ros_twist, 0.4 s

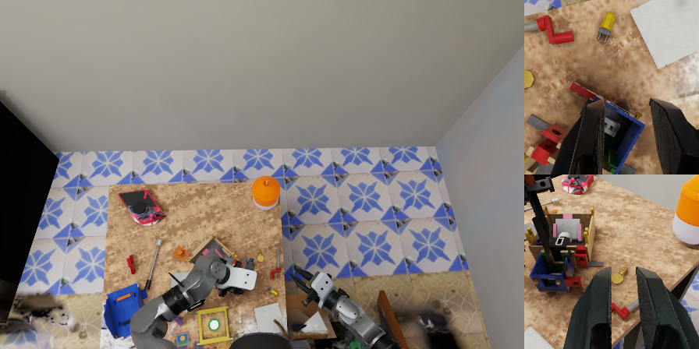R 257 -97 161, 64 72 -27, 74 -67 -2, 14. L 237 40 96, -14 -49 -86, -97 24 2, 26. Camera 73 13 1146, 44 -3 -90, -3 -100 2

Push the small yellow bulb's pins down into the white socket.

right_twist: {linear: {x: 0.000, y: -0.001, z: -0.001}, angular: {x: 0.00, y: 0.00, z: 0.00}}
right_gripper: {position: 0.013}
left_twist: {linear: {x: 0.017, y: -0.117, z: -0.089}, angular: {x: -0.07, y: 0.00, z: -0.55}}
left_gripper: {position: 0.026}
